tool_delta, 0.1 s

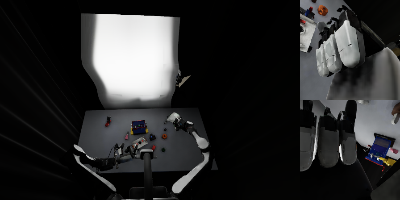R 249 1138 602, -21 97 -12, 52 1 -85, 89, tips 25 135 75, 30 18 84, 25 75 10, 40 75 -2, 55 74 -17. L -128 1058 380, 22 65 73, 98 -12 -18, 90, tips 27 -133 72, 31 -17 78, 16 -73 11, 30 -72 -4, 44 -72 -18. Camera 1192, 2 79 62, 100 -3 0

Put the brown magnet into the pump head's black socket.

R501502509499500500505t500500500i500501500 L500500500500500500505i500500500r500500500
